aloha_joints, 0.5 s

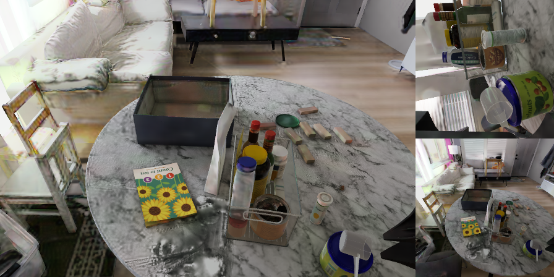R joints -37 76 22 16 -64 60, 281 2 120, 81 51 -28, -28 -7 -96, 48. Camera 286 447 585, 60 -51 -62, -63 -78 3
[-0.640, 1.326, 0.377, 0.279, -1.113, 1.040, 0.64]

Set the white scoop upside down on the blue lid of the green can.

[-0.554, 1.445, 0.854, -0.667, -0.949, 0.267, 0.64]
